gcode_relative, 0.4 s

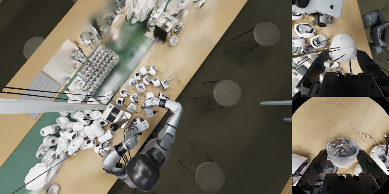R 191 -219 35, -8 11 -99, 62 78 3, 68. L 165 -78 167, -4 -20 -98, -90 43 -5, 67. Camera 202 -209 997, 5 -7 -100, -79 -61 0

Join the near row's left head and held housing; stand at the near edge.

T1 G91 G1 X0.1 Y9.6 Z25.5 A1.3 B-0.8 C-2.4 S27.0
T2 G91 G1 X0.0 Y0.0 Z0.0 A0.0 B0.0 C0.0 S26.6
